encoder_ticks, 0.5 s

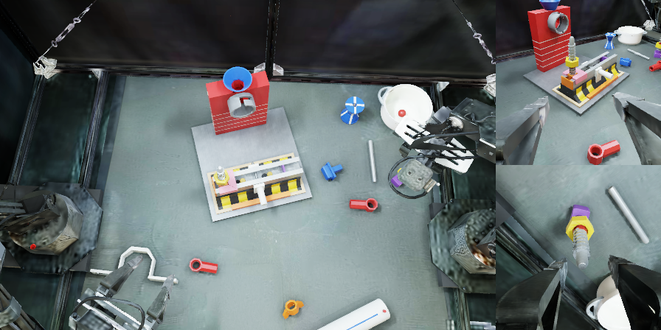R joints -47 -22 46 1 66 -102, 159 -319 120, 1 0 -100, 57 82 0, 36. L joints -60 16 31 62 108 -146, -101 197 184, 88 -47 -7, -47 -88 4, 58. Camera -180 24 943, 36 2 -93, 5 -100 0
1515,1793,2566,2057,2800,890,36,1363,2227,2397,2753,3275,393,58

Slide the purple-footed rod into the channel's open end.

1514,1812,2599,2057,2751,889,38,1363,2227,2397,2753,3275,392,59
